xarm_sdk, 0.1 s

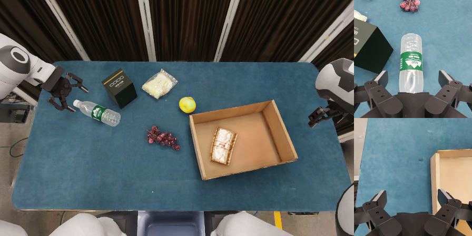R 371 -552 211, -21 -4 -98, -17 99 0, 85. L 513 356 129, -23 -52 -82, -91 41 -1, 85. Camera 141 -27 885, 36 -1 -93, -2 -100 1
right.set_servo_cartesian([371.4, -552.4, 211.1, -179.9, -12.4, -170.1])
right.set_gripper_position(848)
left.set_servo_cartesian([513.1, 355.9, 129.4, -179.5, -34.9, -114.8])
left.set_gripper_position(848)

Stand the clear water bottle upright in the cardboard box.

right.set_servo_cartesian([371.5, -552.4, 211.1, -179.9, -12.4, -170.1])
right.set_gripper_position(846)
left.set_servo_cartesian([517.9, 363.7, 125.3, -179.9, -35.2, -114.4])
left.set_gripper_position(850)
